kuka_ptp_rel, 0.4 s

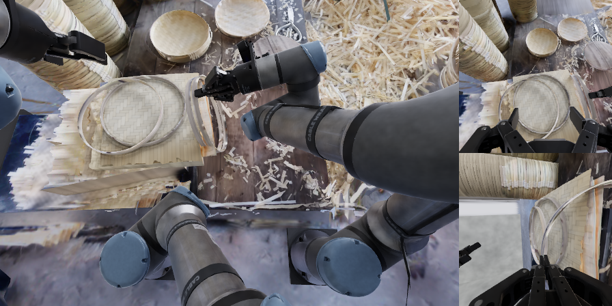R joints -61 -110 -123 12 152 54, 422 108 328, -13 94 -30, 2 -31 -95, 4. L joints -44 -53 -110 -87 69 42, 375 308 496, 48 -2 -88, -1 -100 2, 87. Camera 68 6 821, 34 3 -94, 3 -100 -2

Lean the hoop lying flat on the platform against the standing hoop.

R: PTP_REL {A1 -1.98, A2 1.57, A3 -0.54, A4 -3.87, A5 1.47, A6 -3.26}
R: GRIP(25.2)
